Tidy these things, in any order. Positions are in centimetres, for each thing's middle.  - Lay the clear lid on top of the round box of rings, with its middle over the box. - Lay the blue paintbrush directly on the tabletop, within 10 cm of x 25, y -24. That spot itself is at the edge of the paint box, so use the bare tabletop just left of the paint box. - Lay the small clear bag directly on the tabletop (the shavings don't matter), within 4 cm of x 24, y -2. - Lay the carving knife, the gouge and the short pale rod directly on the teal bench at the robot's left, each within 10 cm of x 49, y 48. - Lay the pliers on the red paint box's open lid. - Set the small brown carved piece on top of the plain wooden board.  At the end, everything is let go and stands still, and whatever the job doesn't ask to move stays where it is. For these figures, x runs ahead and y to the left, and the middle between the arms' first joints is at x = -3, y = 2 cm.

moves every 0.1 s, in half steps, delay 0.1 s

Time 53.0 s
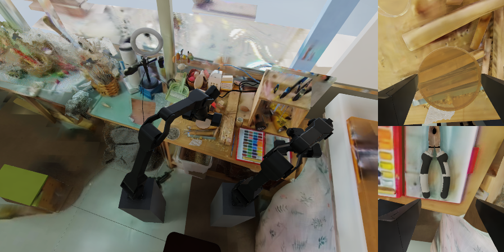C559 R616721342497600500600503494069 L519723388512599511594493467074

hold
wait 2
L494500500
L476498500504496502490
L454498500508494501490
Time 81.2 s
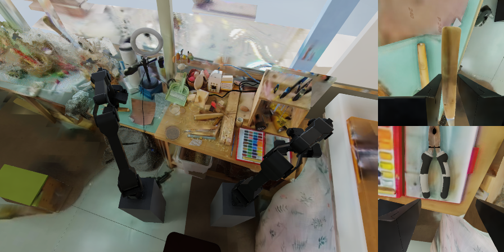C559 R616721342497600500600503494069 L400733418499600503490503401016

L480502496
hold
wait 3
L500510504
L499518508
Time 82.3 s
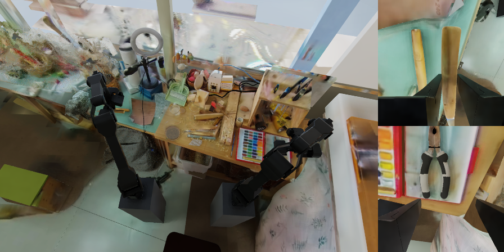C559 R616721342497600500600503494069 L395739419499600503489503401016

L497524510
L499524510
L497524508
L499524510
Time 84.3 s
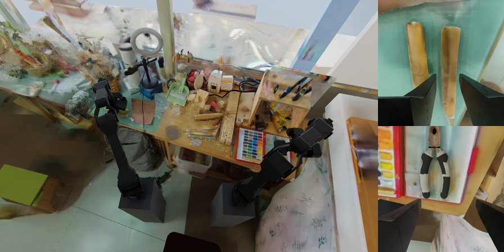C559 R616721342497600500600503494069 L394755423498600504489504401028

hold
hold
L498488500
L500476500
L500470500
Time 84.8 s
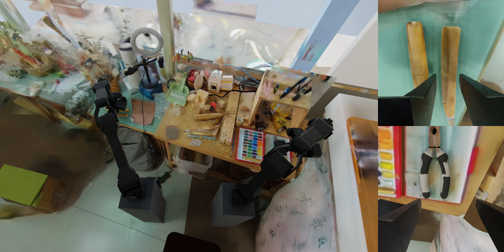C559 R616721342497600500600503494069 L394754423498600504489504401028

L502468498
L504470494
L505470492
L505474492
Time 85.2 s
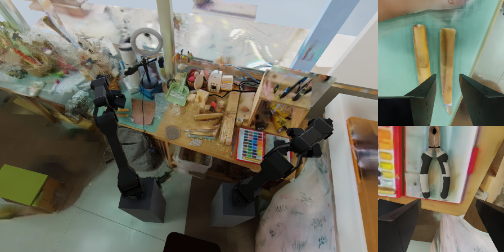C559 R616721342497600500600503494069 L395748422498600504489504401028

L507474489498500500508
L507474487498500500508
L507472487
L507474489
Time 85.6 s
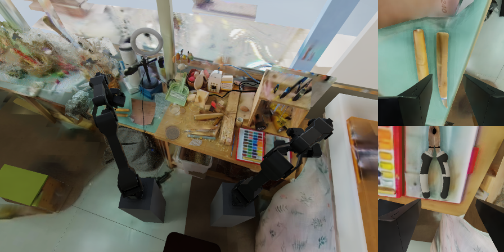C559 R616721342497600500600503494069 L396742421498600503489503401037

L505480492
L505480492500500500506
L507476489500500500506
L507472487
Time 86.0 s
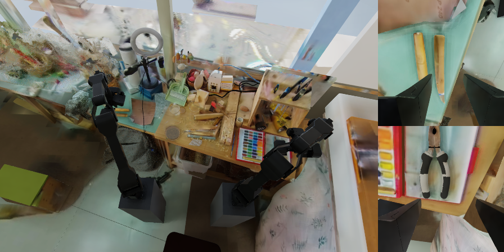C559 R616721342497600500600503494069 L397738419498600504489503401041

L507474487
L507480491
L505480492
L507478489
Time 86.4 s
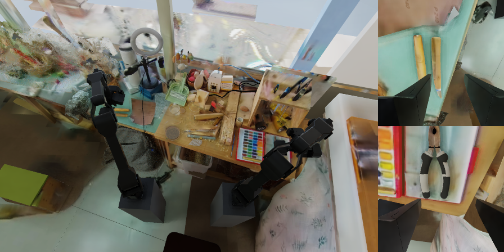C559 R616721342497600500600503494069 L398733417498600504489504401041

L507472487
L507478489
L504488496
L502498498
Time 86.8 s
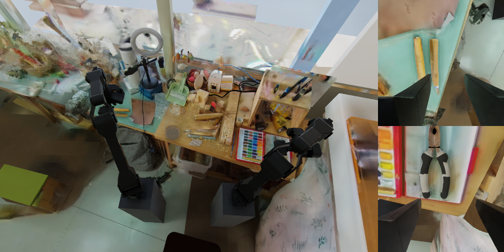C559 R616721342497600500600503494069 L399728415498600504489504401041

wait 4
L508500503500504500500
L535500513500514500500
L572498527500528500500
L611498536500542500500
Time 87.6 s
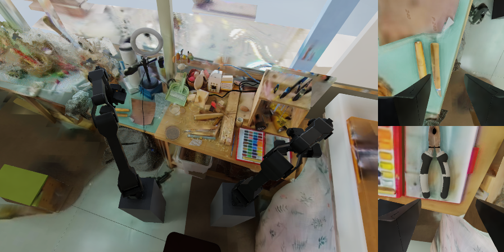C559 R616721342497600500600503494069 L403728417498600504484503401041

L643496539502554502500
L671496533502564502500
L696494523502572502500
L713492508502578502500
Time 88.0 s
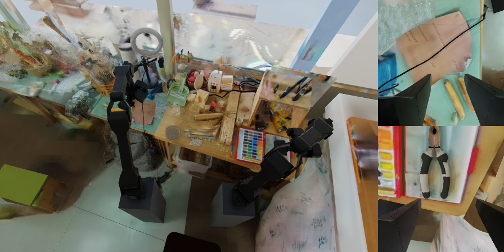C559 R616721342497600500600503494069 L434728424499600505447504415041

L725494485502582502500
L730496462502584502500
L728496439502584502500
L716494419502582502500
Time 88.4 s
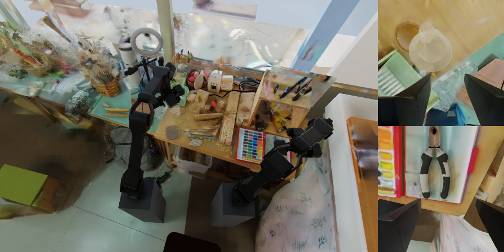C559 R616721342497600500600503494069 L480727419502600507409504458041

L699496403502580502500
L678496392502576502500
L654496390502568502500
L626496396502558500500
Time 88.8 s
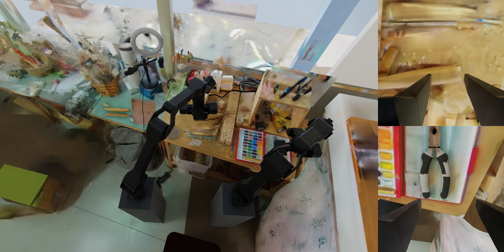C559 R616721342497600500600503494069 L519726398505600506401504512041

L597496406502548500500
L567498429502536500500
L537498457500520500500
L515498485500508500500
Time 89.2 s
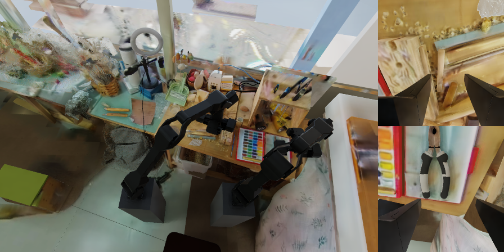C559 R616721342497600500600503494069 L537725381507600506409504541041

hold
hold
hold
hold
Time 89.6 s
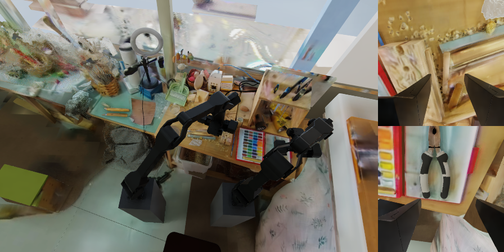C559 R616721342497600500600503494069 L537725380507600506410504543041

hold
L500510500500502500492
L500520500500504500492
L502524502500504500490
L504524500500502500489
L502524500
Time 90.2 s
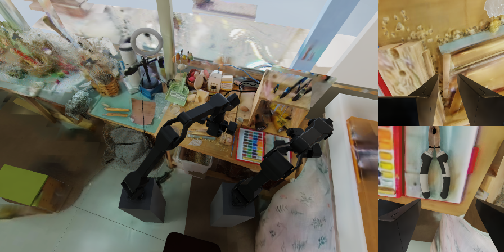C559 R616721342497600500600503494069 L538729381507600506410504544022

L502526500
L502524502
L502522502
L500518500
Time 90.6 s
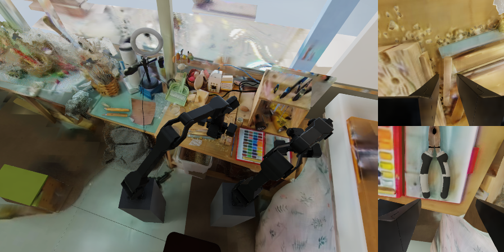C559 R616721342497600500600503494069 L538733381507600506410504544022

L500514500
L500508500
hold
L500502500500500500479
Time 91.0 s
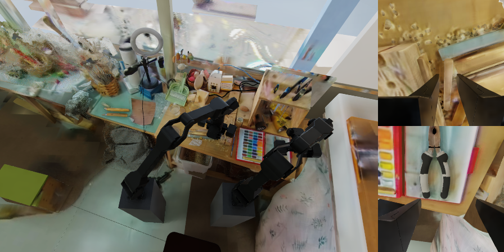C559 R616721342497600500600503494069 L538735381507600506411504544022

L500504500500502502479
L500502500500500500492
L500498498500500500493
L500500498500500500494
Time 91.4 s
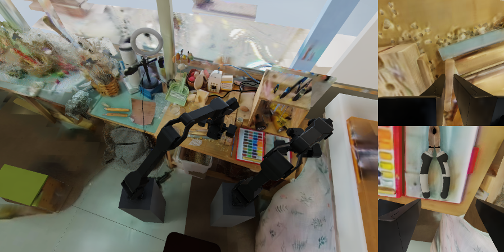C559 R616721342497600500600503494069 L538735381507600506411503545008

L500500500500500500493
L498488500
L498476500
L500472500
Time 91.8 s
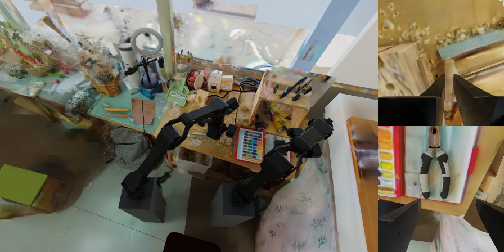C559 R616721342497600500600503494069 L538735381507600506411503545008

L498472498
L494474494
L491470493
L494478494
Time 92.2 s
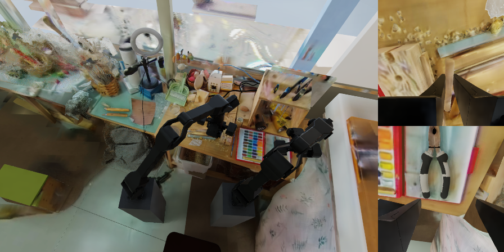C559 R616721342497600500600503494069 L537729380507600506411503545008

L492480495
L489478491
L487472489
L491480493
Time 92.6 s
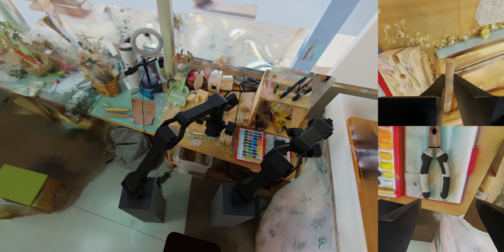C559 R616721342497600500600503494069 L535725379507600506411503545008

L492482495
L489478491
L487474489
L491480493
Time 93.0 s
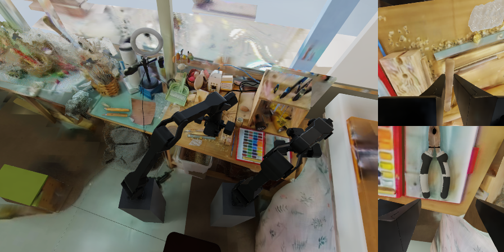C559 R616721342497600500600503494069 L533721377507600506411503545008

L491480493
L489478491
L487474491
L492484495
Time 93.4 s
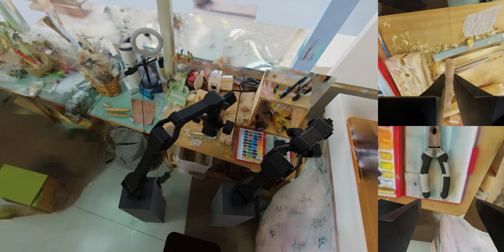C559 R616721342497600500600503494069 L531717375507600506411503545008

L498492500
hold
hold
hold
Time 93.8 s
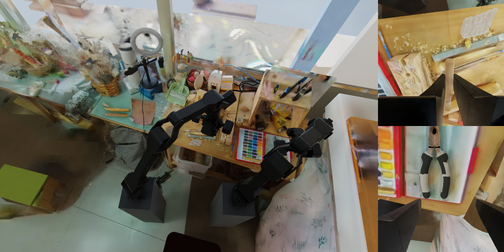C559 R616721342497600500600503494069 L530716375507600506411503545008

hold
L494500506500498500494
L480506532502486500494
L457512563504470498494
L429518592504452496494
L404524612506440496494
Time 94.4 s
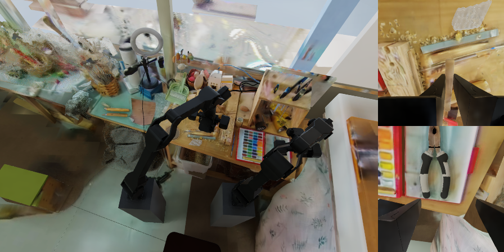C559 R616721342497600500600503494069 L524717383507599508405504532008

L375524626508430495494
L347530628508422493494
L323530624510416493494
L302532611510412493494
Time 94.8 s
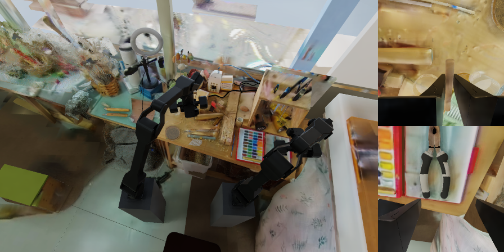C559 R616721342497600500600503494069 L498722408504599516402507483008

L286530592512410493494
L277530569512412493494
L275530547512414495494
L285526524512418495494
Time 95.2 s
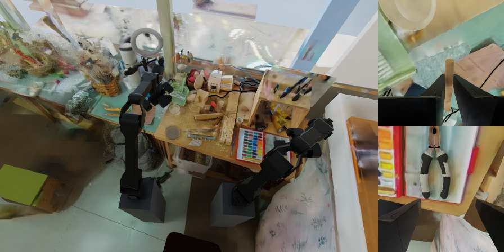C559 R616721342497600500600503494069 L454729426495597524431514429008

L302526503510426497494
L327520491510436497494
L358516483510446497494
L396512482508460499494
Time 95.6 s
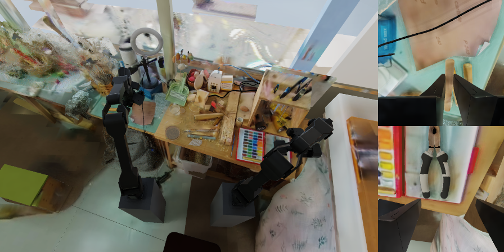C559 R616721342497600500600503494069 L416734427485596525473521406008

L439508487504478500494
L475502494500492500494
L496498500
hold
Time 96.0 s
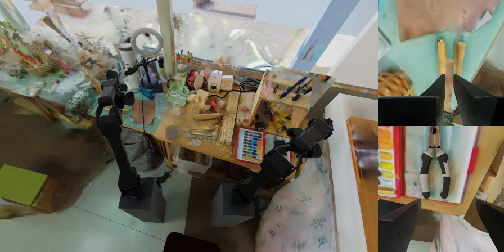C559 R616721342497600500600503494069 L405735424481595525487523403008

hold
hold
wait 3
L496508506
L497514514
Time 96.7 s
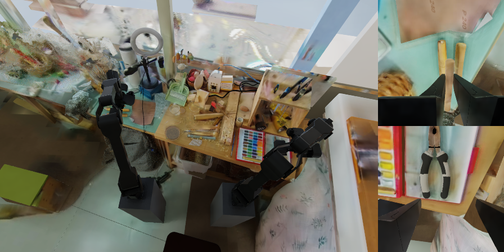C559 R616721342497600500600503494069 L405735425481595525487523404008

L495518518
L494518521
L496520520
L495518518
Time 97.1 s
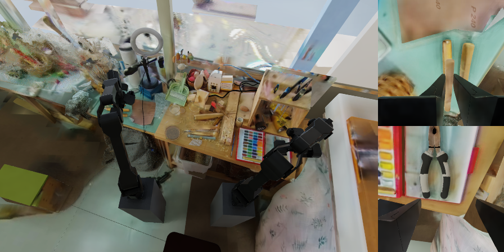C559 R616721342497600500600503494069 L404738428481595525487523403008

L495518518
L496518520
L496518520
L493518517
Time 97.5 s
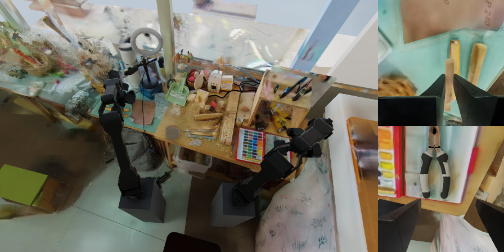C559 R616721342497600500600503494069 L403742432481595525487523404008

L495520518
L495518518
L495520518
L495518518
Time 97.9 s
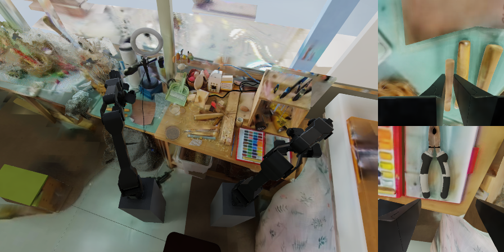C559 R616721342497600500600503494069 L403746436481595525487523404008

L496518520
L495518518
L495520518
L495520516
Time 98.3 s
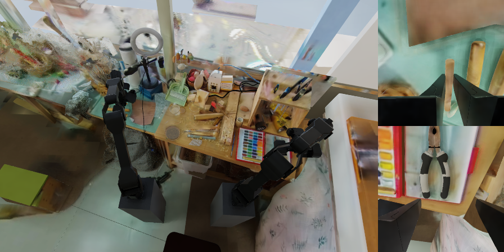C559 R616721342497600500600503494069 L402750440481595525487523404007

L495522512
L497524508
L498524502
L500518500
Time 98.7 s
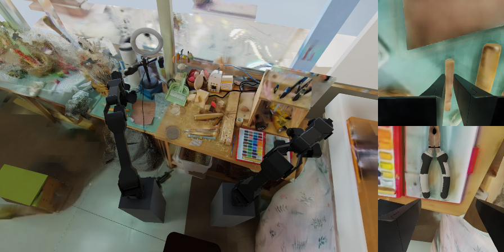C559 R616721342497600500600503494069 L401755442481595525487522403007

L500508500
L500504500
L500502500502500500514
L500502500502500500514
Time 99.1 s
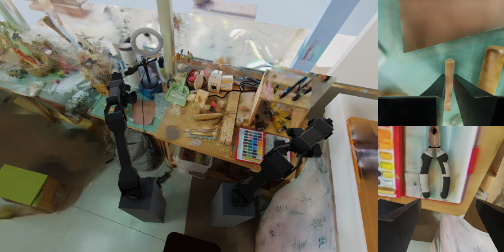C559 R616721342497600500600503494069 L401756442481595525487523404008

L500502498500500500513
L500504498
L500500498
hold
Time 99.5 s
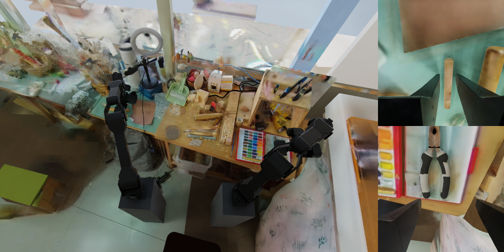C559 R616721342497600500600503494069 L401756442481595525487523404020

hold
L500490500
L500476500
L500470500
